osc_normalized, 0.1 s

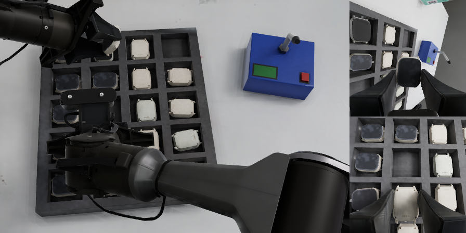R 250 89 72, 50 5 -86, 9 -100 -1, 37. L 389 87 156, 25 -72 -64, 20 -61 76, 38. Camera -10 0 724, 41 -5 -91, -1 -100 5

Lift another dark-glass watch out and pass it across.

[-0.006, 0.000, -0.024, 0.000, 0.000, 0.000, 0.47, 0.000, 0.000, 0.000, 0.000, 0.000, 0.000, 0.45]
